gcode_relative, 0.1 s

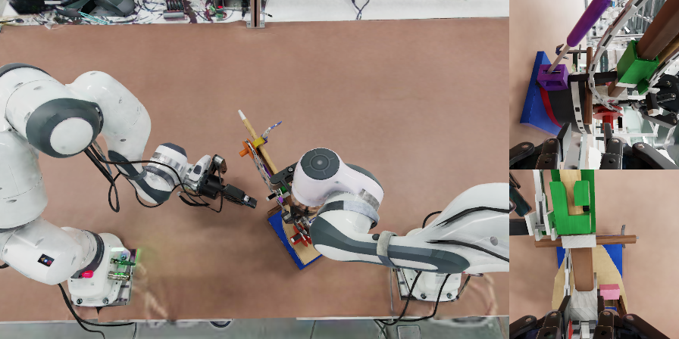R 88 -116 173, -8 -4 -100, 50 -87 -1, 29. L 140 28 110, -39 -92 -3, -3 -3 100, 36. Camera -85 18 1042, 34 0 -94, -1 -100 -1

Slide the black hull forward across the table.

T1 G91 G1 X0.0 Y0.0 Z0.0 A0.0 B0.0 C0.0 S0.0
T2 G91 G1 X-1.0 Y-2.7 Z-0.1 A-0.1 B0.2 C0.1 S35.6
